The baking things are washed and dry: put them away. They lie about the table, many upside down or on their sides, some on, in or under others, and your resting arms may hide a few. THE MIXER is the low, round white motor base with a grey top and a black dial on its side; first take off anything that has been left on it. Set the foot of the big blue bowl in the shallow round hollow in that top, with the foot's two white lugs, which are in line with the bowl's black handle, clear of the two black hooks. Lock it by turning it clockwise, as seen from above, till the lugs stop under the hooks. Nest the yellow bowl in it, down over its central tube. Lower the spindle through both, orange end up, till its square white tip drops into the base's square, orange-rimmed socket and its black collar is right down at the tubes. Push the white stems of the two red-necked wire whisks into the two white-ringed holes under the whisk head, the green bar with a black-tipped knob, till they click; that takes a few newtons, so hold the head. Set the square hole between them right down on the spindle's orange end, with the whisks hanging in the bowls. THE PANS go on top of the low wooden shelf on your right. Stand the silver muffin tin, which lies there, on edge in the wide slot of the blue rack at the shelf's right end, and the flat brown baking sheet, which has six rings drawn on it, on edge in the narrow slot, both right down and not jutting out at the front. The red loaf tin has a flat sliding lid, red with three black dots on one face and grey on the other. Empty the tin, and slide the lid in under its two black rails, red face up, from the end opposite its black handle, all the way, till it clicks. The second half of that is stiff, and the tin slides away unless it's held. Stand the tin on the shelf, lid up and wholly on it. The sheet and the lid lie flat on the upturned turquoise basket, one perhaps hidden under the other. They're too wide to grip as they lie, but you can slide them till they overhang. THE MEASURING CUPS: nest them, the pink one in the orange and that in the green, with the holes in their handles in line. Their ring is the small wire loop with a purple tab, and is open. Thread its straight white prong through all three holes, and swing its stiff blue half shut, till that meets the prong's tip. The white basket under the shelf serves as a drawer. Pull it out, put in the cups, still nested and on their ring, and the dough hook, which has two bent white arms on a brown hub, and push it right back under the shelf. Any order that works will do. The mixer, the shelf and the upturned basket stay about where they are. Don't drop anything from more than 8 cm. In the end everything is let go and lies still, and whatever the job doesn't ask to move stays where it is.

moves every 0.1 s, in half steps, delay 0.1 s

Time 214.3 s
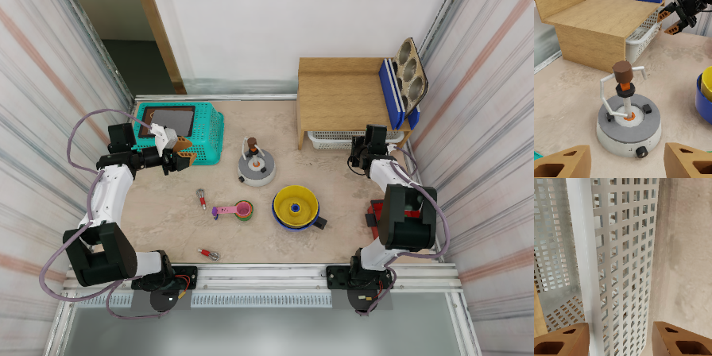C561 R576714402500569573498573431032 L443678374586530541543499410038

R499472496
R500476493
R500476493
R500480493
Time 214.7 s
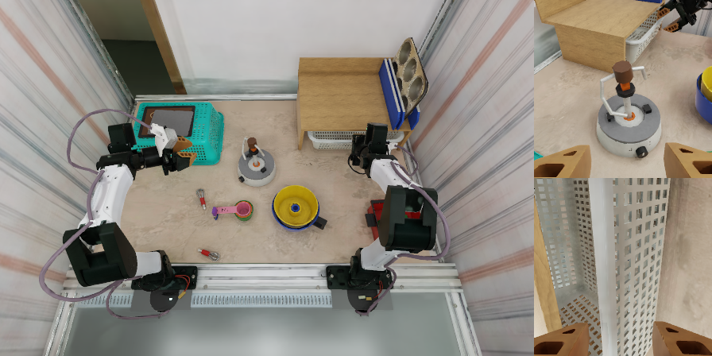C561 R576712402500567574498574433032 L443678374586530541543499410038

R500492493
R500504493
R501510494
R501512494
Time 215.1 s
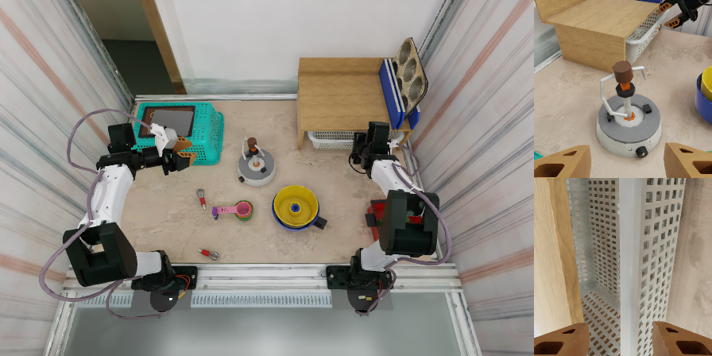C561 R576709402500565576499576435032 L443678374586530541543499410038

R499512496
R498510494
R498510494
R499510496
R499510496
R499510496
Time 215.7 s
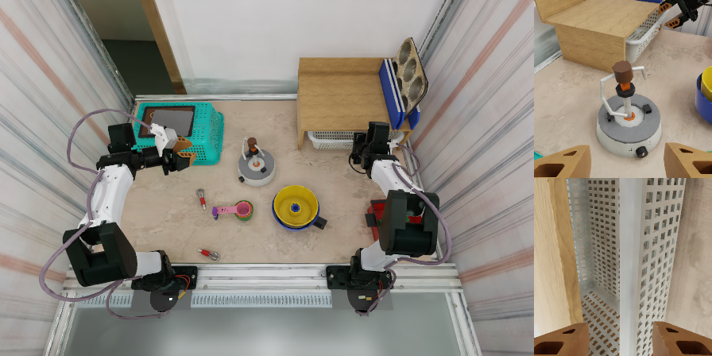C561 R576709402500565576499576435032 L443678374586530541543499410038

R499510496
R500508497
R500508497
R500506497
R499506498
R499506498
R499504498
hold
